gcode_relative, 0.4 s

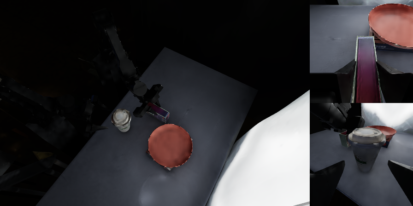R 291 -86 88, 82 46 -35, 50 -87 0, 86. L 458 85 71, 73 2 -68, 3 -100 -1, 27. Camera 683 -281 944, -26 39 -88, 83 55 0

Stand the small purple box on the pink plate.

T1 G91 G1 X0.0 Y0.0 Z0.0 A0.0 B0.0 C0.0 S86.0
T2 G91 G1 X28.7 Y-10.6 Z58.6 A0.2 B-0.1 C-3.4 S21.7
